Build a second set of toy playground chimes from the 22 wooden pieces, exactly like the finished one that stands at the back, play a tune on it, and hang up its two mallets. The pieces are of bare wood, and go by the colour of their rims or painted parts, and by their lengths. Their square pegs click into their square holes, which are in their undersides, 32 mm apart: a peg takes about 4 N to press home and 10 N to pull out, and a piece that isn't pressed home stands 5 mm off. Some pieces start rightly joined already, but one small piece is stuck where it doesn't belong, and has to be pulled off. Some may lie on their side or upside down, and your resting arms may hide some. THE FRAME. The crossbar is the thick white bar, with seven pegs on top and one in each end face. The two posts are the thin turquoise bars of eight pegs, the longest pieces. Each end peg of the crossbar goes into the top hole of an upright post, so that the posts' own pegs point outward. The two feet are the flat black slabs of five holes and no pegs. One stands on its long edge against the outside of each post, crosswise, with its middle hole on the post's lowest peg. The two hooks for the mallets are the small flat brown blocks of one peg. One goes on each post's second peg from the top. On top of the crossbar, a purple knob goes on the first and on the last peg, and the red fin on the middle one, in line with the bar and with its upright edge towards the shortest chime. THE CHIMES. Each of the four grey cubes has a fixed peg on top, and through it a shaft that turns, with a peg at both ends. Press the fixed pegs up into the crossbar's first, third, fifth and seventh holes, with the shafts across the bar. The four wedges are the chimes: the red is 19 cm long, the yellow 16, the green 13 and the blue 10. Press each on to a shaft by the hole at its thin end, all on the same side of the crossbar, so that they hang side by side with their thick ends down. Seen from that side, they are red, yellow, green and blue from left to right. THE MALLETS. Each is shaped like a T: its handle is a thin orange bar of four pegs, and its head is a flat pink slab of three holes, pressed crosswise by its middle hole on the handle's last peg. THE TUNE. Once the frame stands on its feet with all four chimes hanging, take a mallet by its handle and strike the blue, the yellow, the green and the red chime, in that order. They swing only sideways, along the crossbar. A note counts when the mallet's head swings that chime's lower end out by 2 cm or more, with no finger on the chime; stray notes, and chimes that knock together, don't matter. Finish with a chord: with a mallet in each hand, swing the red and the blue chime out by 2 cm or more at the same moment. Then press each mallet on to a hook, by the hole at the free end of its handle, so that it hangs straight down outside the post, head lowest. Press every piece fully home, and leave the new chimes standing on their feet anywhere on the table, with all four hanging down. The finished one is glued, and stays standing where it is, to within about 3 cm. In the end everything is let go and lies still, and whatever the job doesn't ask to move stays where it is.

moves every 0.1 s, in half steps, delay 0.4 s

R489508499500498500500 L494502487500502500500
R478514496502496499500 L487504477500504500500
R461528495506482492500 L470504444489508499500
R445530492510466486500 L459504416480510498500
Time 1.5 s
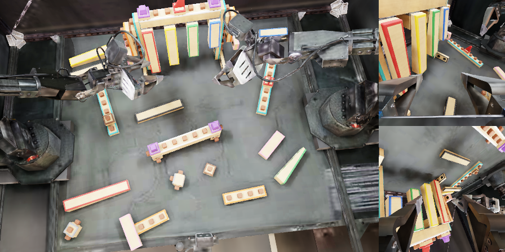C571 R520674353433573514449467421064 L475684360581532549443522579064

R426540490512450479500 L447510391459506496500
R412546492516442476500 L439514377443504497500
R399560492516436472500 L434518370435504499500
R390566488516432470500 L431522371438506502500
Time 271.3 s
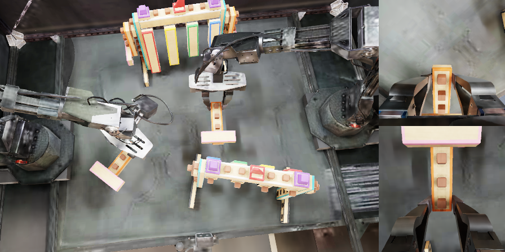C571 R516699339499597474400499500031 L458700309503600504416501554031

R462490418500508506490 L469496528499470504490
R476488449500504506490 L480498504501486502490
R482486476500502506490 L489502497
R486486494 L494504500
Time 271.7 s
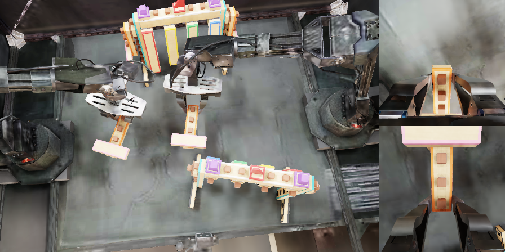C571 R501696333497597475401500513031 L452698329502600504403501524031

R485484500500502506490 L498504501
R486484502 L497506499
R486482502 L496506499
R491484499 L497504499
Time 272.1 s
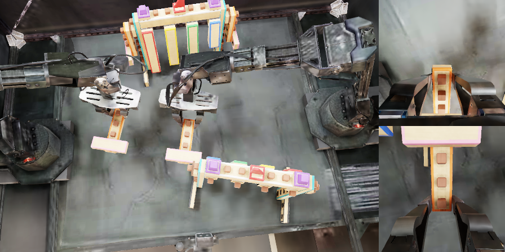C571 R499697324496597475401500514031 L448697331501600504401500516031

R494490500
R496492499
R498494501
hold
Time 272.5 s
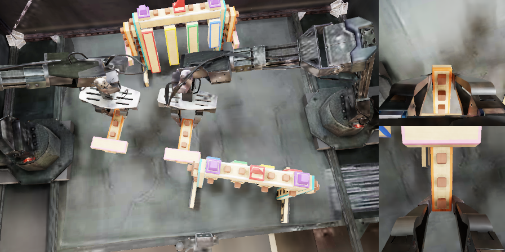C571 R498696324495597475401498514031 L448698331500600504401500515031

hold
R524498497
R542498493
R550498491
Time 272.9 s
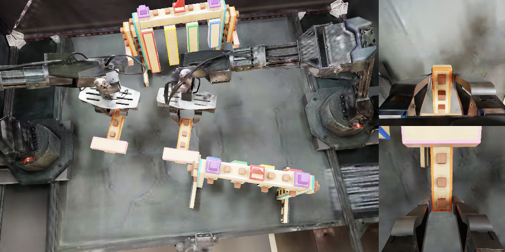C571 R497696324494597475401498515031 L448698331500600505401500515031

R548500492
R543502491
R537504491
R532504490
R530506489
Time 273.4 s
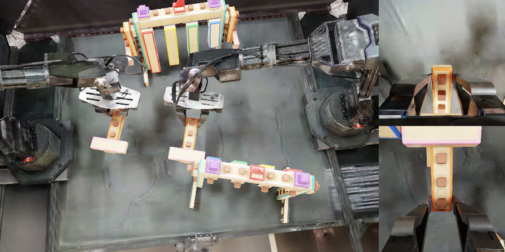C571 R502695324492597475401496516031 L448698331500600504401499515031

R528504489
R529506491
R527506492
R522506491
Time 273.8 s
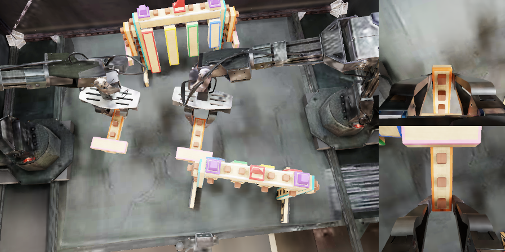C571 R507694323492597475402496517031 L448698331500600504401499515031

R518508490
R512506492
R510508493
R510506493
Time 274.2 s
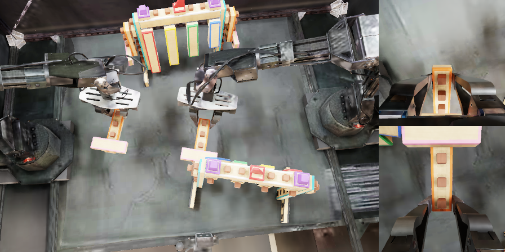C571 R510694323492597475402496517031 L448698331500600504401499515031

R510508493
R510508493
R506504494
R505504496
hold
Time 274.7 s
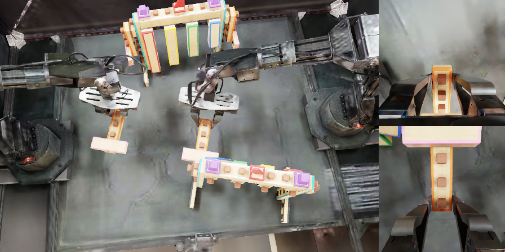C571 R511694323492597475402496517031 L448698331500600504401499515031

hold
hold
hold
hold
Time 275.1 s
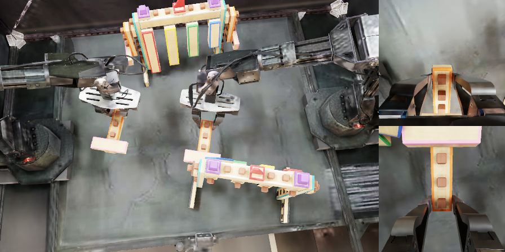C571 R512695322493597475401497516031 L448698331500600504401499515031

R482518502
R462536506
R472562504
R490576501
R509584501
R541566498
R565540493
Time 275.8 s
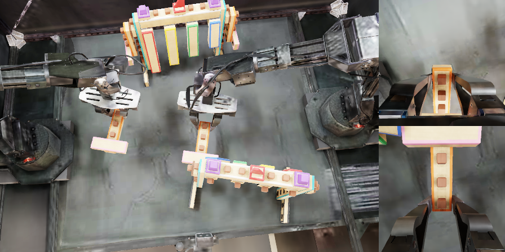C571 R510698322493597475401497515031 L448698331500600504401499515031

R578522488
R577506486
R578502488
R576500489
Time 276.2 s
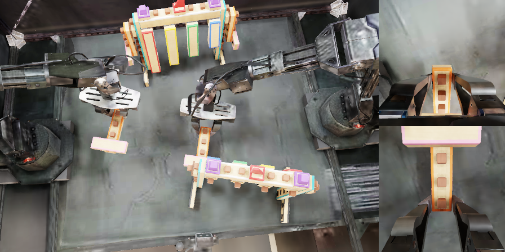C571 R513710322493597475401497515031 L448698331500600504401499515031

R569500491
R558502492
R536504495
R530506497
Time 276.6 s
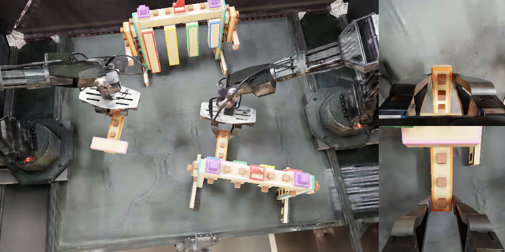C571 R526711319493597475401497515031 L448698331500600504401499515031

R529508497
R530506497
R526506496
R522506497
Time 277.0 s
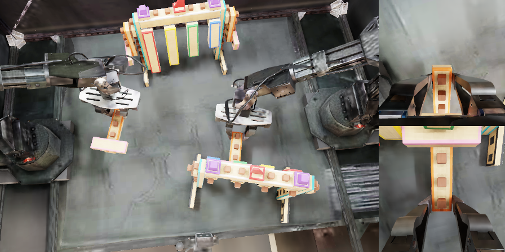C571 R535710318492597475401496515031 L448698331500600504401499515031

R520508498
R518508498
R520508498
R516506497
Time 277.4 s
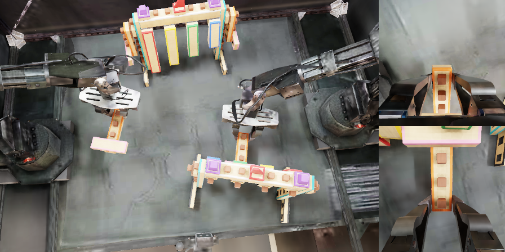C571 R540710317492597475401496515031 L448698331500600504401499515031

R510506499
R506508500
R504508501
R504508501
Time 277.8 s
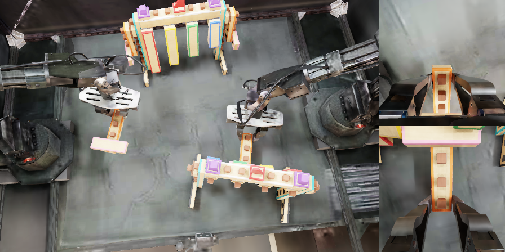C571 R543710317492596475401495514031 L448698331500600504401499515031

R503508501
R503508501
R502508499
R502506499
R500504500
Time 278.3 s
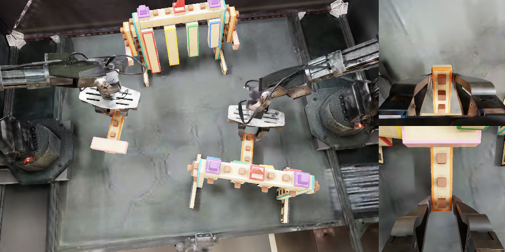C571 R543710317492596475401496515031 L448698331500600504401499515031

hold
hold
hold
hold
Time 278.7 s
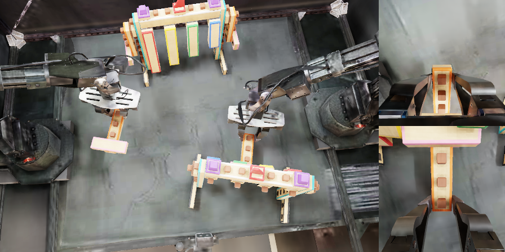C571 R543711317493597475401497515031 L448698331500600504401499515031

R478500505
R456502507
R426498512
R413496516
R407494518
R405494519
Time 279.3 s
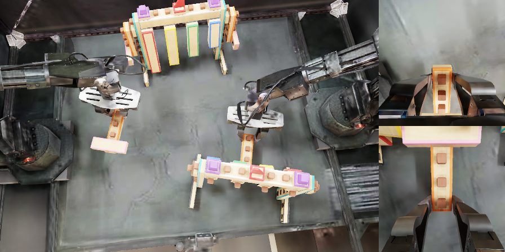C571 R542712317494597475401498515031 L448698331500600504401499515031

R405492519
R408494520
R424456517
R438420515
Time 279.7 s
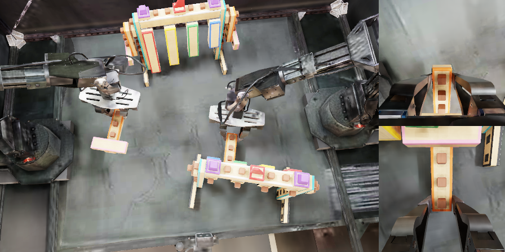C571 R529713318495597475401499516031 L448698331500600504401499515031

R483430507
R520456502
R534470500
R535478499
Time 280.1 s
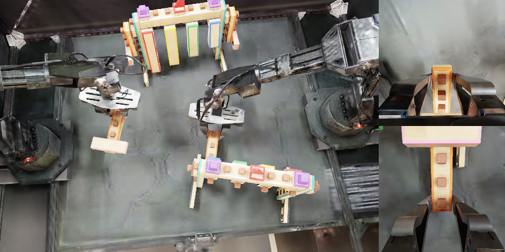C571 R516710320495597475401499515031 L448698331500600504401499515031

R531482499
R526484496
R520484496
R515484495
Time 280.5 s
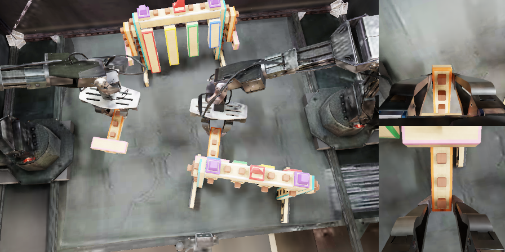C571 R519705320495597475401499515031 L448698331500600504401499515031

R517486495
R515486495
R515486495
R510486497
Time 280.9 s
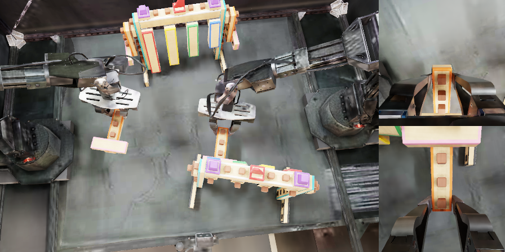C571 R524705320495597475401499515031 L448698331500600504401499515031

R505488496
R501488497
R499488498
R499486498
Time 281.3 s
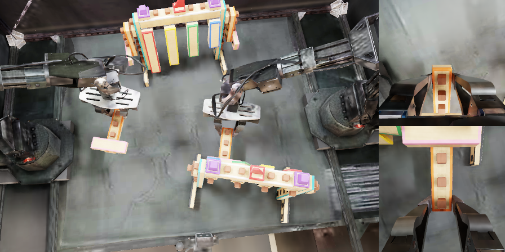C571 R527705320495597475401499515031 L448698331500600504401499515031

R499488498
R499490498
R497494499
hold
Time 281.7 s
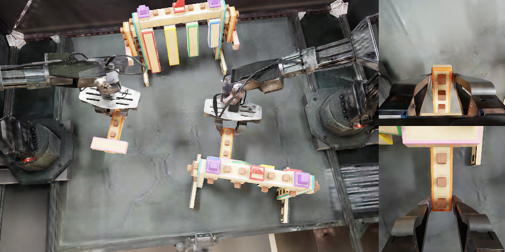C571 R528705320495597475401498515031 L448698331500600504401499515031

hold
hold
hold
R480516504
